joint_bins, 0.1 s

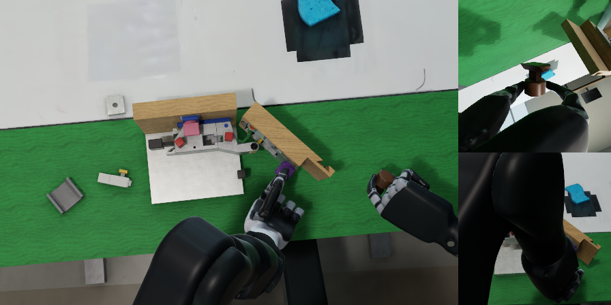R joints -12 -67 27 -21 -73 -14 -20, 390 -244 126, 75 19 -63, 9 92 38, 26, tips 6 95 172, 8 141 187, -6 94 121, -25 98 124, -43 98 120. L joints -123 -5 -134 -19 95 -23 -19, 414 -78 111, 90 -44 -4, -1 9 -100, 9, tips 5 120 161, 5 156 166, 14 113 108, 34 116 106, 51 119 104. Camera 306 23 1218, 13 -1 -99, -5 -100 0

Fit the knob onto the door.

115 123 142 134 146 124 124 0 128 128 128 128 128 128 128 128 128 128 128 128 128 128 128 128 128 128 128 128 128 128 0 128 128 128 128 128 128 128 128 128 128 128 128 128 128 128
